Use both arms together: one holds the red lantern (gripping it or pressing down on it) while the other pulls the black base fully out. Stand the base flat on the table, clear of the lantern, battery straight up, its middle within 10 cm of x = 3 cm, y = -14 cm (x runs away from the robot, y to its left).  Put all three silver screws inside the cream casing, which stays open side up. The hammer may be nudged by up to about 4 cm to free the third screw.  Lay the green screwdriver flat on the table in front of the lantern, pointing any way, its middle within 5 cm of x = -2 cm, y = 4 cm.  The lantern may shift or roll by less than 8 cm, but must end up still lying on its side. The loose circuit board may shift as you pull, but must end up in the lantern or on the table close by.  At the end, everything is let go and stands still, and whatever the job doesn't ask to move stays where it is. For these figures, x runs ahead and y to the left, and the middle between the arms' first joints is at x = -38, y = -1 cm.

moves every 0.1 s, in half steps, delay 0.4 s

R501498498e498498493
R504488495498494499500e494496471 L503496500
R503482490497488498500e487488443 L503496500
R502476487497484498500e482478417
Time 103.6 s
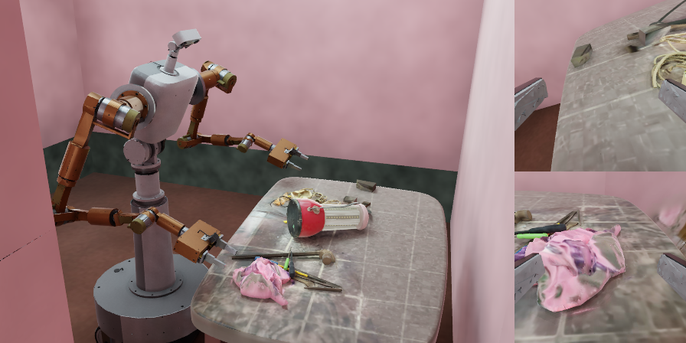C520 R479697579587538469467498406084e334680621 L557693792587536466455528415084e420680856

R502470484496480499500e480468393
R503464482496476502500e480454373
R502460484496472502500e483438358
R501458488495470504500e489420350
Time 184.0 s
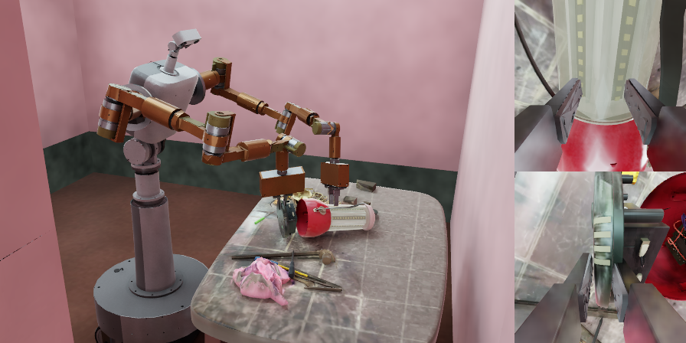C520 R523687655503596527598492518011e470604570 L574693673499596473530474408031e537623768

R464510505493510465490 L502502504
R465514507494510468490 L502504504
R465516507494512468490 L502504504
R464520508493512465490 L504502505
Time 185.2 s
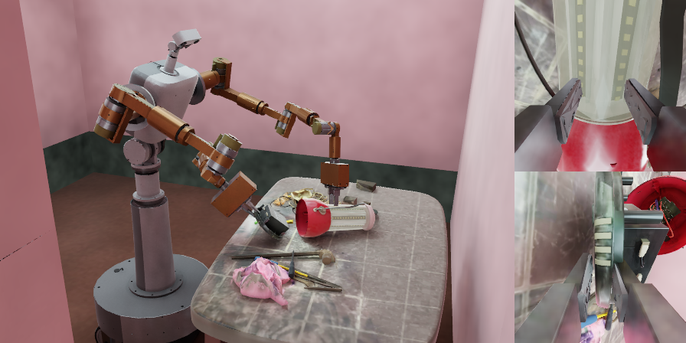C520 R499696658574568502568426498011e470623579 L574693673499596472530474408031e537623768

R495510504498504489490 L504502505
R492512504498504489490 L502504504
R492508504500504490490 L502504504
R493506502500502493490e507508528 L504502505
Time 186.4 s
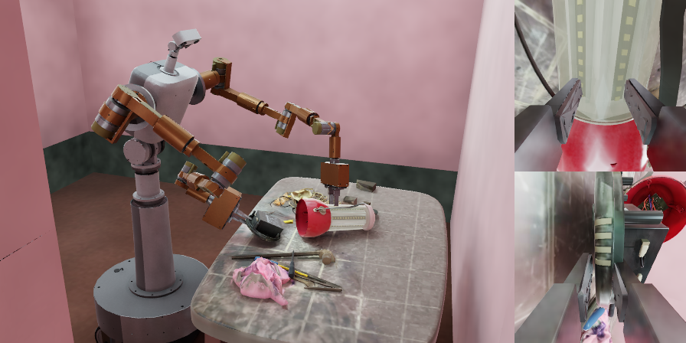C520 R493704660587549493549413497011e470640597 L574693673499596473530474408031e537623768

L502504504
L502502504
L502502504
L504504505
L502504504
L502502504
L504502505
L502504504
R493524500500500500514 L501488508
R484548501500500500509 L500472513
R483550502 L501466516
R486546502 L496458512
R489532502 L496464512
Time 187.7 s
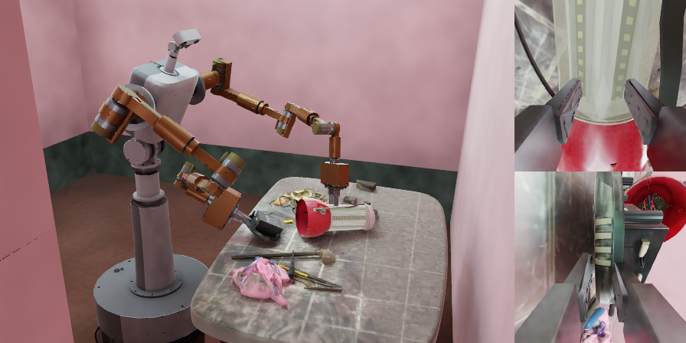C520 R493704660588548493548412496015e469641597 L574693674499596473530475408030e538623769

R490520500 L498472513
R476508502e498510516 L494472518
R458504503e496516522 L492472524
R454492505 L493472530
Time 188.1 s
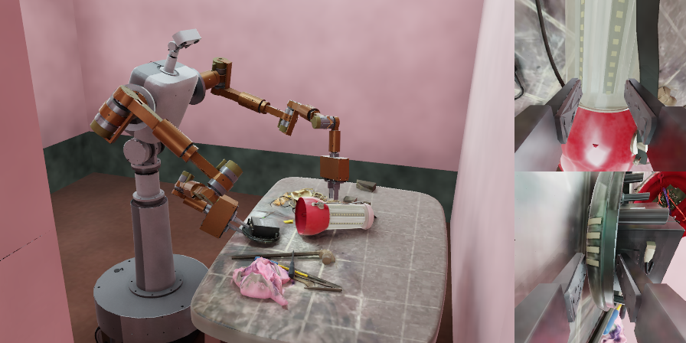C520 R490713660588548493548412496021e466647599 L574687678500597475531476408030e541622773

R459484505 L493472530
R475490504 L496482519
R483486502 L498488513
R486480499 L496488512
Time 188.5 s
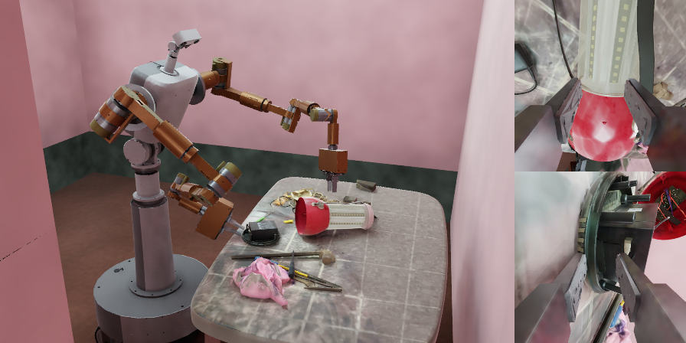C520 R485714661588547492547412496020e465649602 L573681682500597475531476408030e544621778

R487482500 L497488510
R490484503e511490518 L497492508
R492488501e513488520 L498494506
R494490501 L499494504
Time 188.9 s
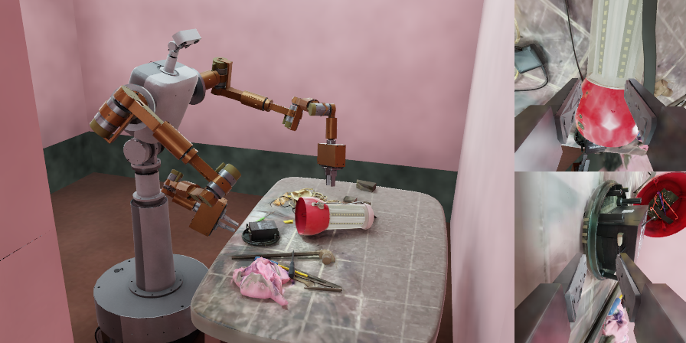C520 R480711661588547492547412496020e465651603 L572678686500597475531476408030e546620783

R494492501 L498494503
R494492501 L498494503
R493492500 L498494503
R493494500e508492516 L498494503
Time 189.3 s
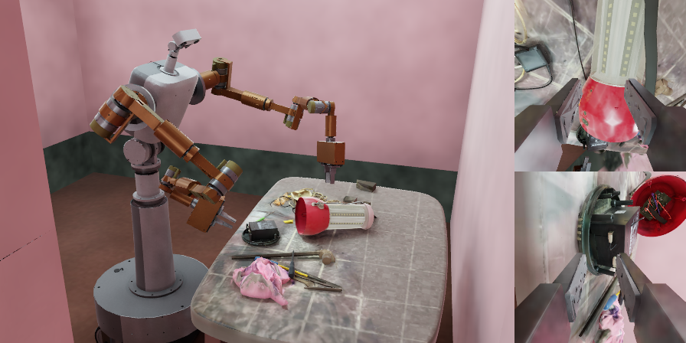C520 R478707662588547493547412496020e467649606 L572676688500597475531476408030e547620785

R496498502e508492516 L499496502
hold
hold
hold
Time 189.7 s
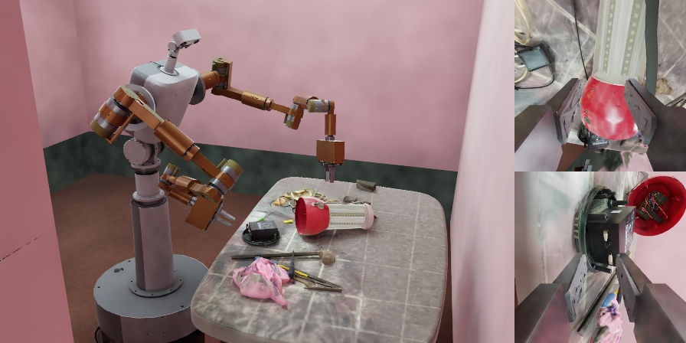C520 R477705662588547493547412495020e467649607 L572675689500597475531476408030e548620786

hold
hold
hold
hold
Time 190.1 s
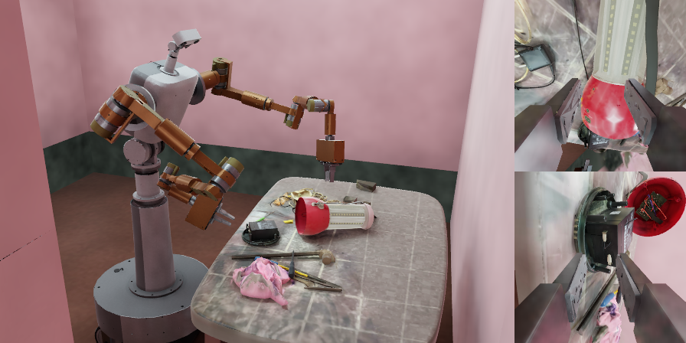C520 R476705662588547493547412496020e468648608 L571674689500597475531476408030e548620786

hold
hold
hold
hold
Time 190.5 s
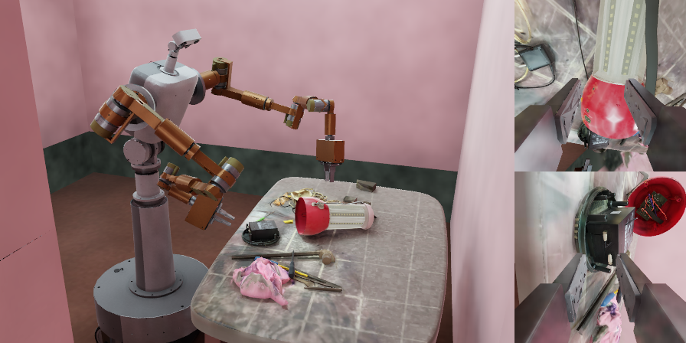C520 R476705662588547493547412496020e468648608 L571674689500597475531476408030e548620786

hold
hold
hold
hold
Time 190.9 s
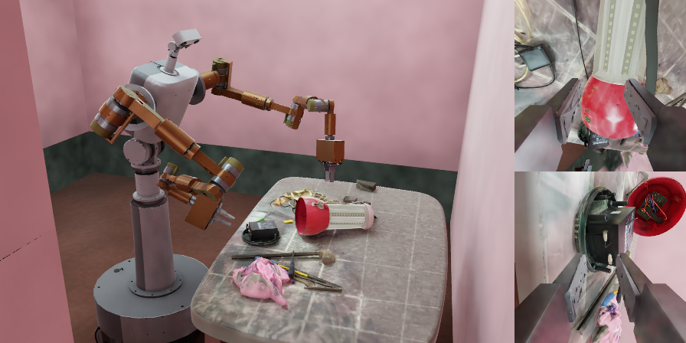C520 R476705662588547493547412496020e468648608 L571674689500597475531476408030e548620786

done
